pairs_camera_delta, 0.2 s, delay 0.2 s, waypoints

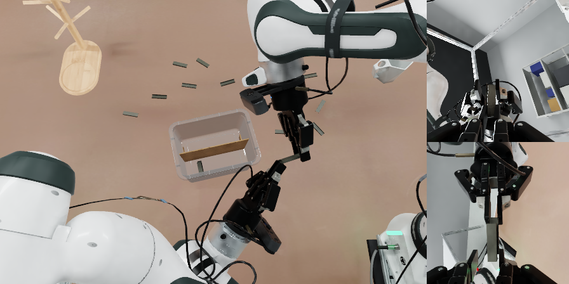R 198 25 772, 28 90 32, -17 -29 94, 31. L 147 58 781, 55 -82 -14, -21 -30 93, 13. Camera 1037, -1 -36 -93

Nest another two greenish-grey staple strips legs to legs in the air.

R: position x=-23 y=+3 z=+4 rotation rx=-1.1 ry=+0.1 rz=-0.1 grip=+1 | L: position x=+0 y=+1 z=+0 rotation rx=-0.1 ry=-0.1 rz=+0.1 grip=-13
